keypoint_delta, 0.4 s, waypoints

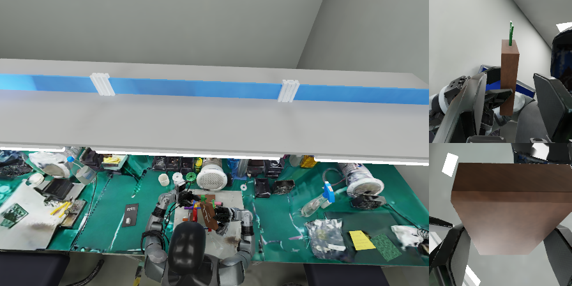R -2 738 232, -73 -64 -25, 68 -61 -41, 57. L -69 746 291, 68 -61 -42, -69 -33 -65, 42. Camera 1090, 2 76 64, 100 -2 0

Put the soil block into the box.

R499502500530475480474525512 L503499499494499495501500500
